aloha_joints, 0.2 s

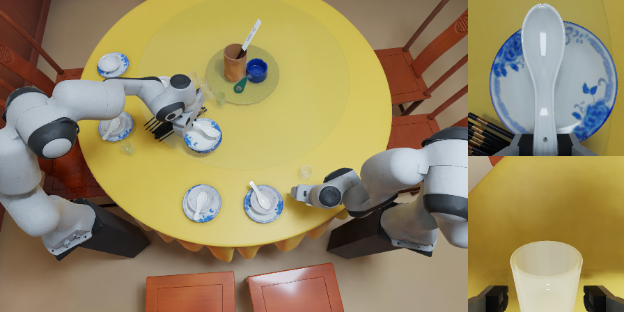R joints 31 18 -28 -156 -48 171 -3, 109 -321 37, 26 -5 -96, 17 98 0, 62. L joints 5 27 -7 -112 4 139 107, 401 193 145, 0 -1 -100, -91 41 0, 17. Camera -225 -5 1264, 39 2 -92, 1 -100 -1
[0.082, 0.475, -0.120, -1.950, 0.073, 2.421, 1.861, 0.22, 0.543, 0.321, -0.497, -2.727, -0.842, 2.986, -0.060, 0.79]

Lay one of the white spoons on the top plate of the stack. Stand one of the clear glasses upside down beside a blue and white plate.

[0.076, 0.478, -0.113, -1.951, 0.078, 2.428, 1.865, 0.03, 0.532, 0.300, -0.496, -2.743, -0.842, 2.991, -0.074, 0.79]
